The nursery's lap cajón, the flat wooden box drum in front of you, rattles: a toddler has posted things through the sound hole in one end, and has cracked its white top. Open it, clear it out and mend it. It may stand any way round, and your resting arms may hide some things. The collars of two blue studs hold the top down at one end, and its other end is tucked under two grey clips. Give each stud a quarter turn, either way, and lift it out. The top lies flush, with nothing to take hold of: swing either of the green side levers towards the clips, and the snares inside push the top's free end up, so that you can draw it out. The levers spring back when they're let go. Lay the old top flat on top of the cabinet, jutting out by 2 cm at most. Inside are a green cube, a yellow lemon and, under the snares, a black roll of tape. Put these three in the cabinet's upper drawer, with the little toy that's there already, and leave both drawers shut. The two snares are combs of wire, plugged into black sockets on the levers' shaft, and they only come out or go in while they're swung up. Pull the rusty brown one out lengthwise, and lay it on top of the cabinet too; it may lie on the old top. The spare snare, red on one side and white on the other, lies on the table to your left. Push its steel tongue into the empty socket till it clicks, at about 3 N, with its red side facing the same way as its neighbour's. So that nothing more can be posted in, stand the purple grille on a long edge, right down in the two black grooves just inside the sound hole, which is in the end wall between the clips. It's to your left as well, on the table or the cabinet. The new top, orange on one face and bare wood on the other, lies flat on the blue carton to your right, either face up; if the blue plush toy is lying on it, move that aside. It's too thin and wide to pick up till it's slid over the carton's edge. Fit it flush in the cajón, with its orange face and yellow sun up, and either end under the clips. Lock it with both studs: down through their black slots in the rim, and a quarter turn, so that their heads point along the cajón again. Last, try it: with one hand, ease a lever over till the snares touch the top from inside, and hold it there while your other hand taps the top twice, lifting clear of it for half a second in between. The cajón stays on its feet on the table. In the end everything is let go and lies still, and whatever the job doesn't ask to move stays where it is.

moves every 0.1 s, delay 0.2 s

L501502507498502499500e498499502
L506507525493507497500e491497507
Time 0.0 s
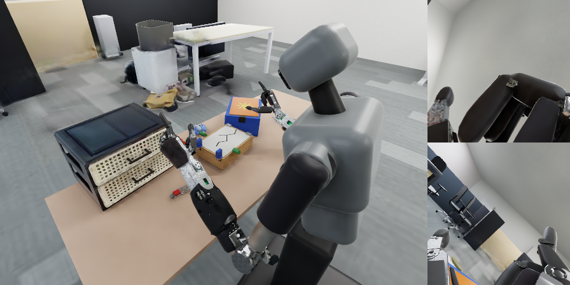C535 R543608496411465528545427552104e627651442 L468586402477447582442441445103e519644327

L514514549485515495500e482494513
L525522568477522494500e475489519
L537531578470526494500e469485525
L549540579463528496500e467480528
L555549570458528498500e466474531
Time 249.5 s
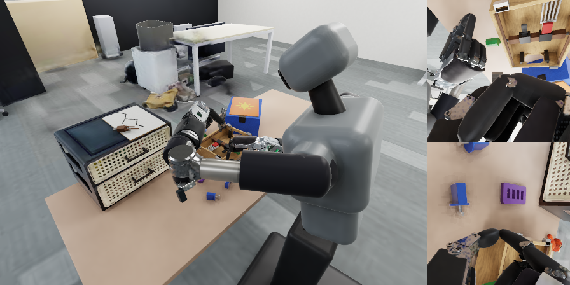C535 R512647424433574501430436532000e608653442 L506614438562574527448512585018e480585347

R507501513e511500499
R506501512
R506502512
R507500512
R507497511
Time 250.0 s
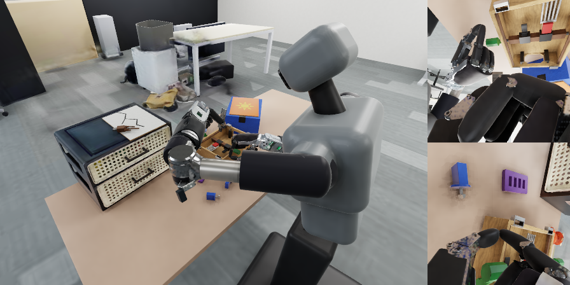C535 R515648430433574501430436532000e613653443 L506614438562574527448512585018e480585347

R506493509
R506490507
R506489507
R506490508e504494515
R507491509e505493517
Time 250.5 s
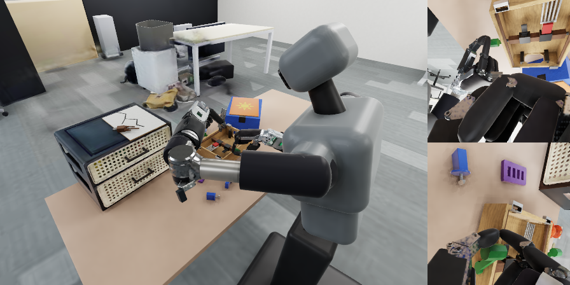C535 R518645434433574501430436532000e616651446 L506614438562574527448512585018e480585347

R507492510
R508493511
R509495511
R509497511
R509499511e511491513
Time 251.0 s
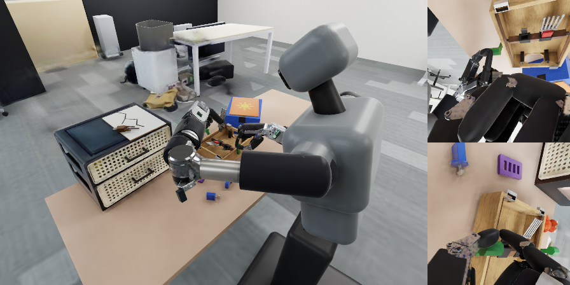C535 R522640438432574501430436532000e619649451 L506614438562574527448512585018e480585347

R506500507e508491514
R505501507
R506502508
R506502508
R506503507
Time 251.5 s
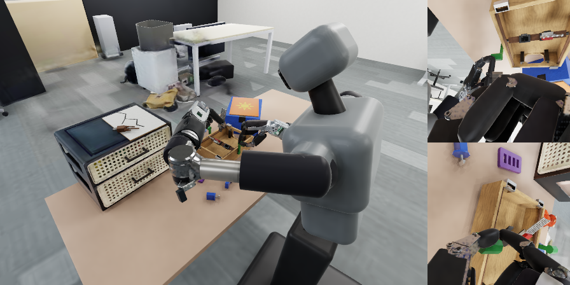C535 R525639442432573501431435532000e622646455 L506614438562574527448512585018e480585347

R506504507e509493509
R506504507e509492510
R505504505
R504505504
R504505504
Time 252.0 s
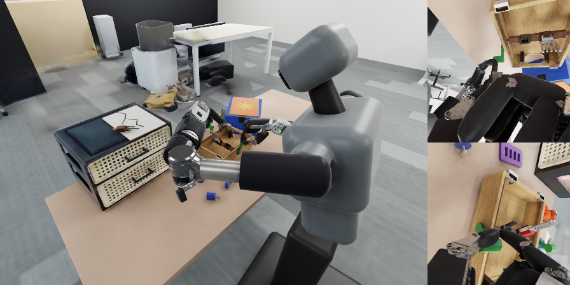C535 R528640445432573502431435532000e626644457 L506614438562574527448512585018e480585347

R504505504
R504505504
R504506504e506494506
R503505503e505494506
R503506503
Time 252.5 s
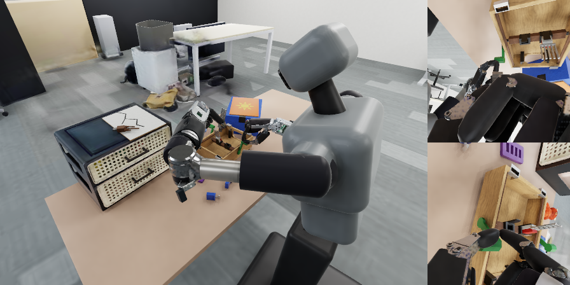C535 R529640447432573501431435532000e629643457 L506614438562574527448512585018e480585347

R503506503
R503507503
R503507503
R504507504
R504508504
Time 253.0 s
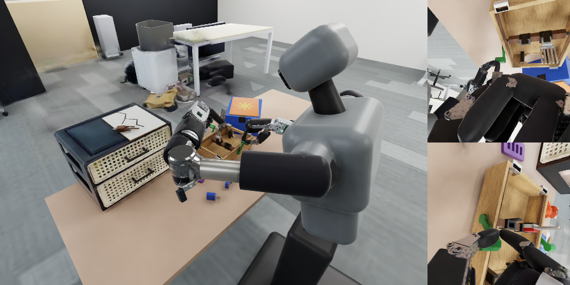C535 R530641448431573502431434531000e631642458 L506614438562574527448512585018e480585347

R502506502
R501505501
R501502500
hold
hold
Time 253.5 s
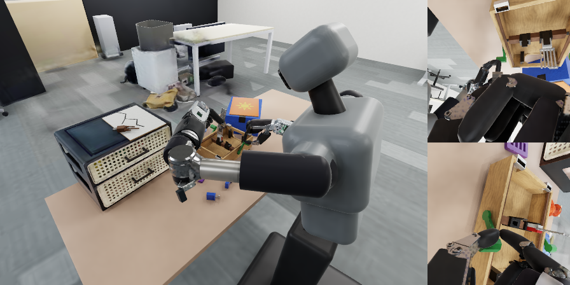C535 R531643449432574502431435532000e632642458 L506614438562574527448512585018e480585347

hold
R500502500
R500503500
R500502500
hold
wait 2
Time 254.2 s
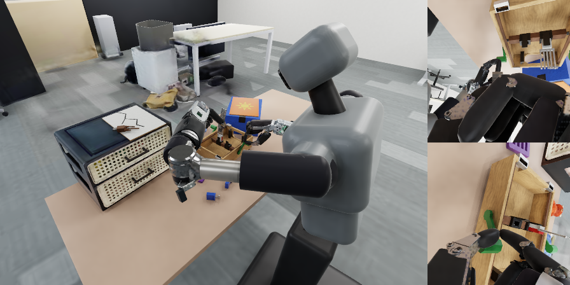C535 R531644449433574502430436532000e633642458 L506614438562574527448512585018e480585347

R500501501
R500502501
hold
hold
hold
hold
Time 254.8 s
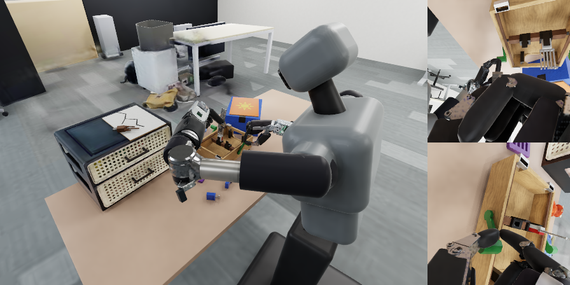C535 R531644449432574501430436531000e633642458 L506614438562574527448512585018e480585347

L502501500499502496490e500500502
L505504499497505485490e501501506
L505505499495508474490e502502511
L500503499497509471490e502503514
L496499501500506475490e502502513
L495499501500503484490e502501509
L497500501500501494490e501501504
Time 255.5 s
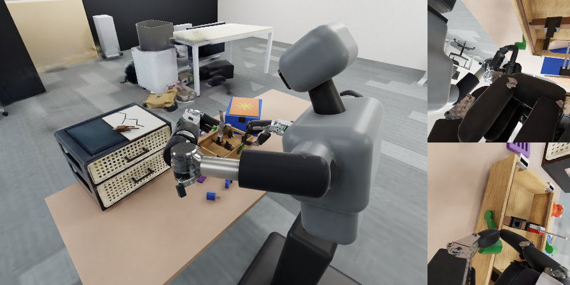C535 R531644449432574501430436531000e633642458 L508614437588545516467532589018e481586351

hold
hold
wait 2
L502503502500500501490e500502501
L506513507500498505490e501509503
L511525513501494509490e503517505
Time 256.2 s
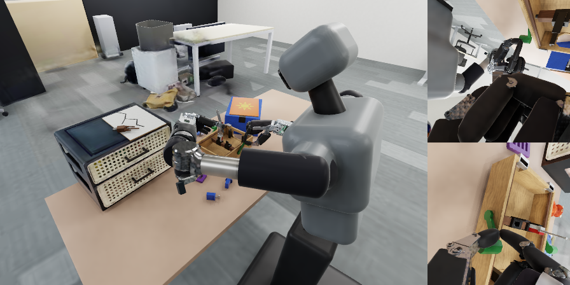C535 R531644449432574501430436531000e633642458 L507614438592537514472535590018e481587353

L517533518502492511490e504525506
L519535522503490513490e507531508
L518533524506488515490e509535507
L515528524509486516490e511537505
L511521524511485515490e513536504
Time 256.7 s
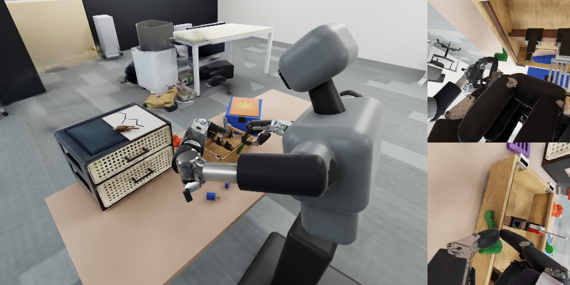C535 R531644449432574501430436531000e633642458 L514631449576557533449519584018e484599356

L506513521511484513490e514532503
L502507517510485511490e513527501
L501502512508489508490e511521501
L500500507505493505490e507513500
L500500502502497502490e503505500
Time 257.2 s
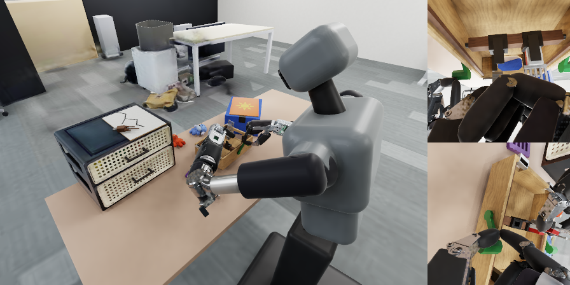C535 R531644449432574501430436531000e633642458 L516637458550563559428492569018e489614358

hold
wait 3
L501502500
L501503501
L501504501
L500505501
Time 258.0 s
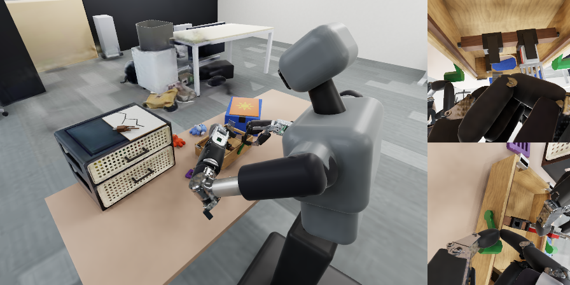C535 R531644449432574501430436531000e633642458 L516638460545563563425488566018e491617358

L500505501
L501505501
L501505500
L501505500
L500504501
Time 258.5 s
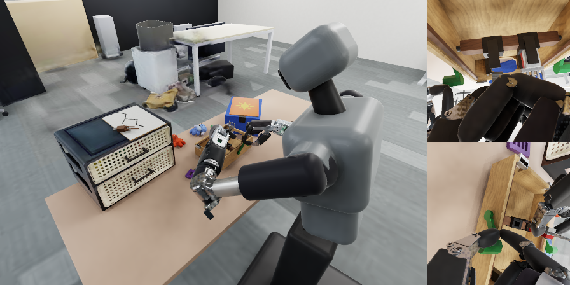C535 R531644449432574501430436531000e633642458 L516640460545563563425488566018e492617358

L500504501
L501505501
L501505500
L501504500
L500503500
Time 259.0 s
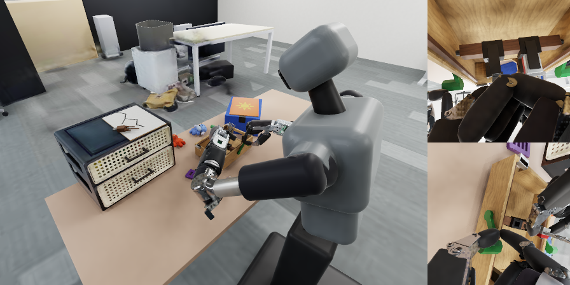C535 R531644449432574501430436531000e633642458 L516642460545563563425488566018e492618358

hold
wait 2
L500502500
L500503500
L500503500
L500503500
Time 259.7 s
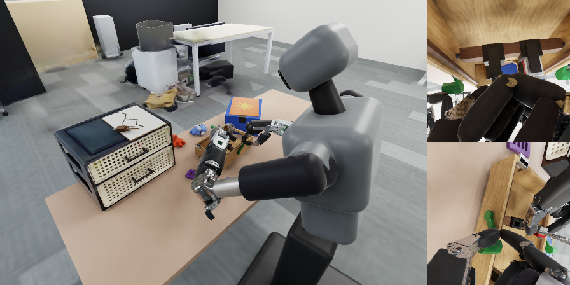C535 R531644449432574501430436531000e633642458 L516643460545563563426488566018e493618358

L500504500
L500503500
L500503500
L500504500
L500503500
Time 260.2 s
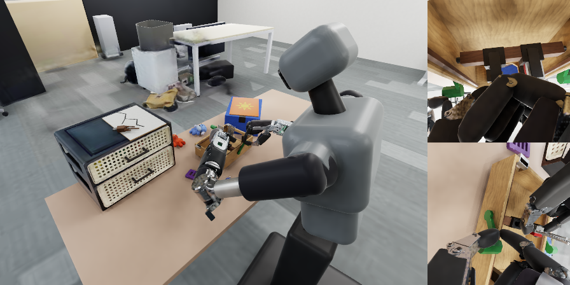C535 R531644449432574501430436531000e633642458 L516644460545563563426488566018e493619358

L499503500
L499504500
L500503499
L500503499
L500503500
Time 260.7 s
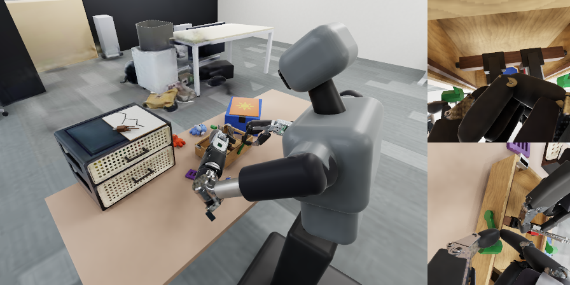C535 R531644449432574501430436531000e633642458 L516646460545563563425488566018e493619358

L500504500
L500500500
hold
hold
hold
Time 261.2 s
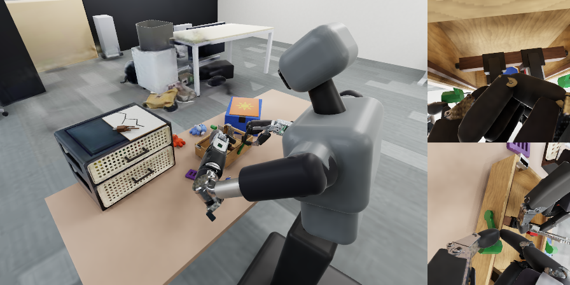C535 R531644449432574501430436531000e633642458 L516646460545563564426487566018e493619359

hold
L500500500500501500490
hold
hold
hold
hold
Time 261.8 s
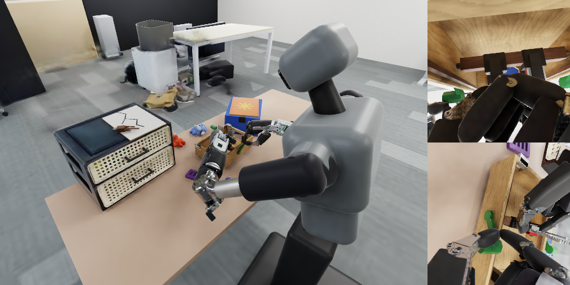C535 R531644449432574501430436531000e633642458 L516646460546563563426488566018e493619358

L499500499
L498500498
L498500497
L499500497
L500500500
L500500500
hold
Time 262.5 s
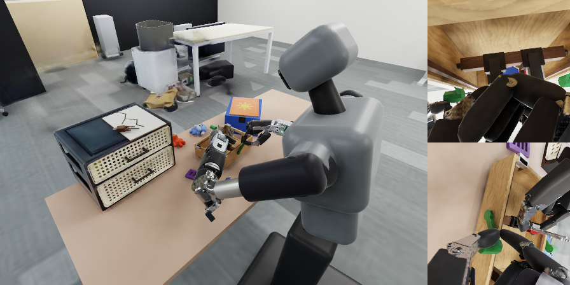C535 R531644449432574501430435531000e633642458 L516646460546563563426487566018e493619358

hold
hold
L500501500
hold
L500502500
L500502500
L500502500
L500502500
L500502499
L500502499
L501502500
L501502500
L500502499
L500502499
hold
hold
L501501499
L502501499
L502501498
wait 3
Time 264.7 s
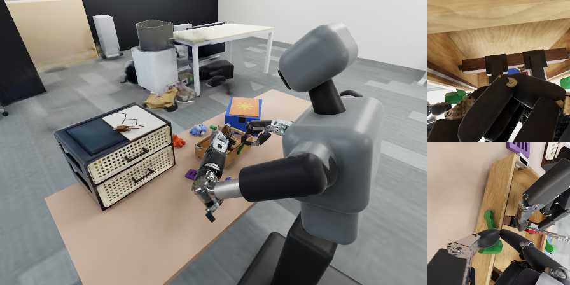C535 R531644449432574501430435531000e633642458 L516647459546563563426488566018e493620358

hold
hold
hold
L501500500
L501501499
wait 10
L500502500498500498490
L500502501497499496490
L500502501496499495490
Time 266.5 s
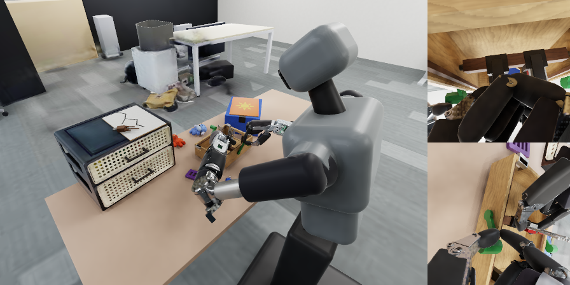C535 R531644449432574501430435531000e633642458 L516646459546562563426488566018e493620358

L499502501496500495490
L499501501496500496490
L499502502496499496490
L500501501497499497490
L500500501
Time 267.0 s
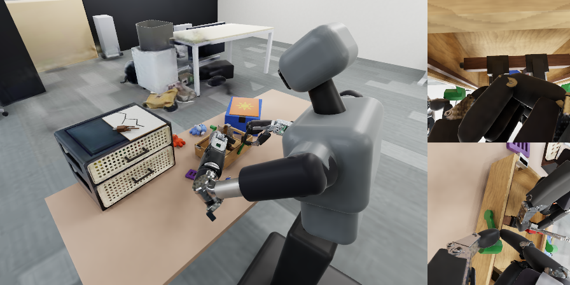C535 R531644449432574501430435531000e633642458 L516647460550563559425498566018e493620359

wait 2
L500500501
L500502501
L500502500
L500502500
L500503500
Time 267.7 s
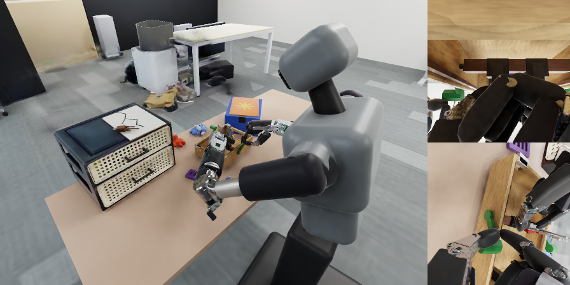C535 R531644449432574501430436531000e633642458 L516648460551563559424500565018e494620359

L500504500
L501504500
L501504500
L501504500
L500504500
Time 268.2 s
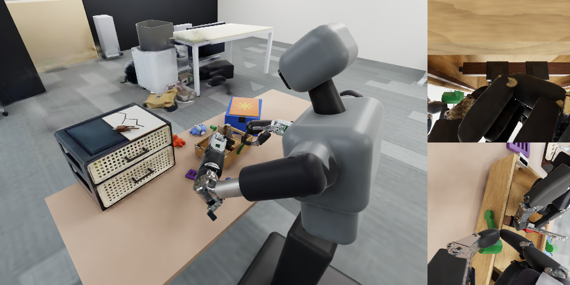C535 R531644449432574501430436531000e633642458 L515649460551563559424500565018e494620359

L500504500
L501504500
L501505500
L500500500
hold
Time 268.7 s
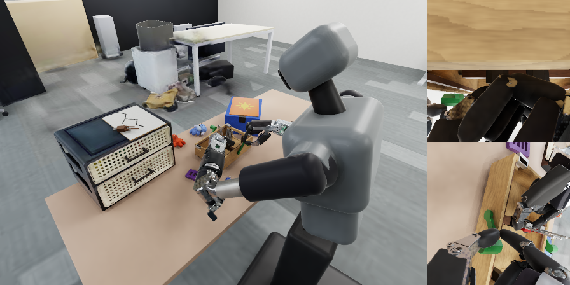C535 R531644449432574501430436531000e633642458 L516650460551562559424500566018e494620359

hold
hold
L500501500501500500529
L500500500501500500529
L500500500500500500516
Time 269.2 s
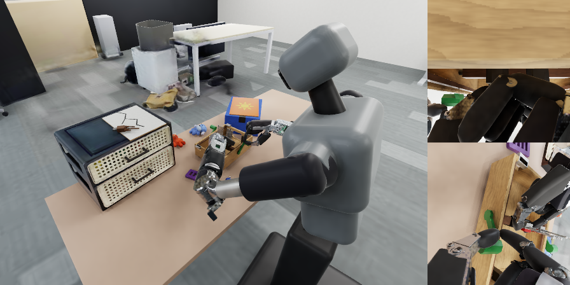C535 R531644450432574501430436531000e633642458 L516650460551563559424500565019e494620359

L500500500500500500506
L500500501500500500505
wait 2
L491486489
L481472478
L485481485
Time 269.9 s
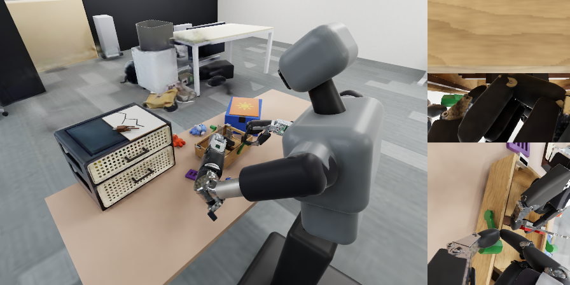C535 R531644450432574501430436531000e633642458 L515648458551563559425500566033e493620358

L496495496
hold
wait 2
L492498493501496499500e498501490
L469492475502487496500e495501467
L445486451501477496500e493498440
